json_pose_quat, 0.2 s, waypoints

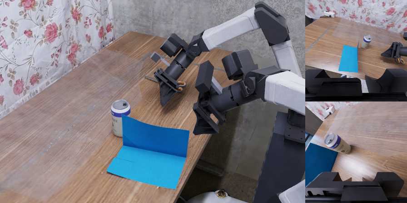R 463 -109 63, 45 54 -71, 39 -84 -38, 34. L 272 102 179, 78 4 -63, 17 -98 15, 61. Camera 112 775 732, 33 -75 -57, -91 -41 0
{"right": {"position": [0.463, -0.109, 0.063], "rotation": [0.252, -0.915, -0.134, -0.285], "gripper": 0.034}, "left": {"position": [0.272, 0.102, 0.179], "rotation": [0.030, 0.895, 0.107, 0.432], "gripper": 0.061}}

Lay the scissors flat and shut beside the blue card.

{"right": {"position": [0.487, -0.185, 0.078], "rotation": [0.159, -0.944, -0.075, -0.278], "gripper": 0.053}, "left": {"position": [0.271, 0.108, 0.201], "rotation": [0.028, 0.885, 0.119, 0.450], "gripper": 0.060}}
